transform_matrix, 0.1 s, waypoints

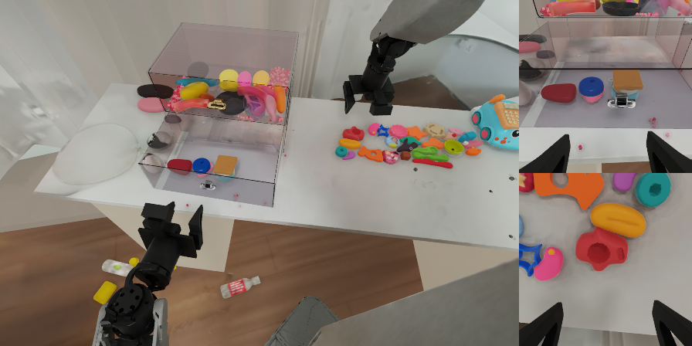R 389 -594 97, 4 -4 -100, 68 73 0, 72. L 473 -56 102, 57 -79 -25, -81 -58 0, 61. Base. Head -45 55. Camera 186 4 597, 41 -39 -82, -70 -71 0
right matrix: -0.729 0.683 0.039 0.389 0.682 0.731 -0.038 -0.594 -0.055 -0.001 -0.999 0.097; gripper: 0.072
left matrix: 0.149 -0.812 0.565 0.473 -0.200 -0.584 -0.787 -0.056 0.968 0.004 -0.249 0.102; gripper: 0.061
base: 0.000 0.000 0.000
head: -0.783 0.963

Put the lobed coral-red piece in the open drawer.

right matrix: -0.743 0.668 0.035 0.383 0.667 0.744 -0.026 -0.588 -0.043 0.004 -0.999 0.076; gripper: 0.074
left matrix: 0.150 -0.812 0.564 0.473 -0.204 -0.584 -0.786 -0.055 0.967 0.003 -0.254 0.101; gripper: 0.063
head: -0.769 0.963
